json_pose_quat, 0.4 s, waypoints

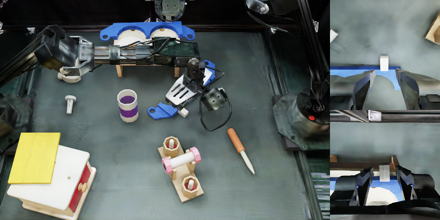R 330 -53 150, 1 1 -100, 1 -100 -1, 37. L 48 -95 59, 0 0 -100, -71 70 0, 35. Camera -500 -11 857, 55 -3 -84, -2 -100 2
{"right": {"position": [0.330, -0.053, 0.150], "rotation": [0.003, -1.000, -0.007, -0.005], "gripper": 0.037}, "left": {"position": [0.048, -0.095, 0.059], "rotation": [0.003, -0.386, 0.922, 0.001], "gripper": 0.035}}

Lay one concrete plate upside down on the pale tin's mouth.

{"right": {"position": [0.324, -0.056, 0.183], "rotation": [0.003, -1.000, -0.012, 0.000], "gripper": 0.038}, "left": {"position": [0.057, -0.087, 0.066], "rotation": [0.047, -0.404, 0.912, -0.056], "gripper": 0.036}}
